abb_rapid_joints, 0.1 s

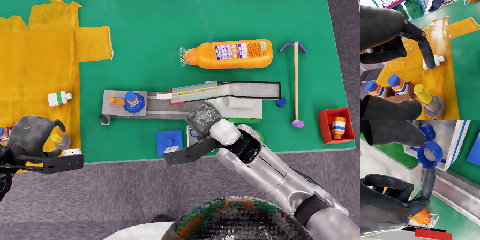R joints -23 -6 49 -88 60 44 19, 344 -39 54, 4 2 -100, 86 51 5, 30, tips 26 124 115, 34 127 152, 23 95 76, -2 102 77, -25 106 74. L joints 12 50 -5 -116 -34 -29 5, 308 335 133, 6 -16 -99, -98 16 -9, 45, tips 48 -119 121, 49 -137 149, 20 -97 66, 0 -104 68, -17 -108 66. Camera 145 9 985, 24 0 -97, -1 -100 0
T_ROB_R: MoveAbsJ [-23.2,-5.5,49.3,-87.9,60.3,44.1,19.2], vmax, fine, tool0;
T_ROB_R: g_MoveTo 29.8;
T_ROB_R: Set_thumb [26.2,124.3,115.0];
T_ROB_R: Set_index [34.1,126.6,151.9];
T_ROB_R: Set_middle [22.7,95.4,75.8];
T_ROB_R: Set_ring [-2.4,101.6,77.4];
T_ROB_R: Set_little [-24.8,105.6,74.0];
T_ROB_L: MoveAbsJ [12.0,49.6,-4.7,-116.3,-34.4,-28.8,5.3], vmax, fine, tool0;
T_ROB_L: g_MoveTo 45.4;
T_ROB_L: Set_thumb [48.1,-118.8,121.2];
T_ROB_L: Set_index [48.5,-137.3,148.9];
T_ROB_L: Set_middle [20.3,-97.4,66.0];
T_ROB_L: Set_ring [0.2,-104.3,67.6];
T_ROB_L: Set_little [-16.5,-108.3,65.7];

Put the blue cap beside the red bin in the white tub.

T_ROB_R: MoveAbsJ [-23.2,-5.6,49.1,-88.5,60.2,44.6,19.3], vmax, fine, tool0;
T_ROB_R: g_MoveTo 40.6;
T_ROB_R: Set_thumb [26.0,122.2,119.1];
T_ROB_R: Set_index [34.2,127.6,152.3];
T_ROB_L: g_MoveTo 49.8;
T_ROB_L: Set_thumb [48.0,-119.3,120.6];
T_ROB_L: Set_index [48.5,-137.0,148.8];
T_ROB_L: Set_ring [0.2,-104.3,67.5];
